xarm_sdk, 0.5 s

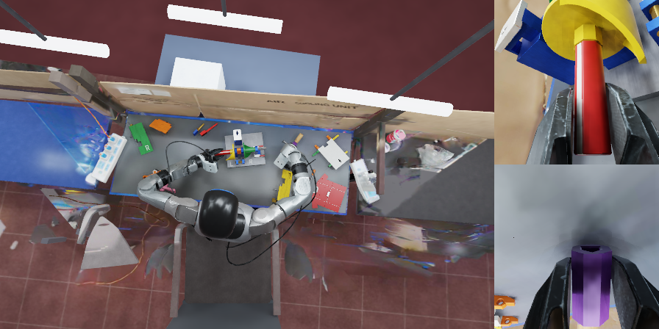R 348 -238 17, 27 -16 -95, 49 87 -1, 24. L 275 76 71, 57 -75 -34, -68 -18 -71, 19. Camera 55 -72 1270, 15 2 -99, 15 -99 0
right.set_servo_cartesian([348.3, -238.1, 16.5, -179.5, 18.4, 151.0])
right.set_gripper_position(249)
left.set_servo_cartesian([274.7, 76.0, 70.9, -115.8, -37.7, -126.5])
left.set_gripper_position(196)

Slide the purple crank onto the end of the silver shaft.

right.set_servo_cartesian([347.2, -238.5, 37.2, -179.8, 18.4, 150.4])
right.set_gripper_position(0)
left.set_gripper_position(0)
